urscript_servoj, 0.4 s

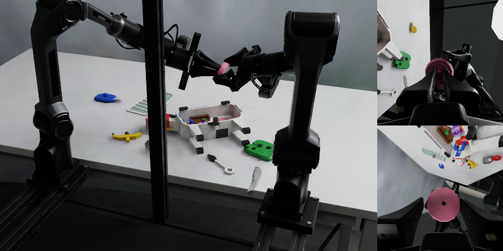R joints 14 80 -35 90 56 33, 264 -78 221, 32 88 -36, -92 20 -34, 67. L joints -26 94 -56 -91 50 27, 265 -51 224, 14 -95 -27, 1 -27 96, 13. Camera -943 -322 740, 84 24 -49, 27 -96 0
servoj([0.2374, 1.4032, -0.6084, 1.5636, 0.9825, 0.5787]) # right
rq_move(84) # right
servoj([-0.4512, 1.6388, -0.9714, -1.5880, 0.8653, 0.4771]) # left
rq_move(222) # left

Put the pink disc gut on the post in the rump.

servoj([0.1088, 1.3065, -0.6113, 1.2775, 1.0647, 0.5921]) # right
rq_move(85) # right
servoj([-0.4532, 1.6369, -0.9708, -1.5872, 0.8505, 0.4778]) # left
rq_move(255) # left
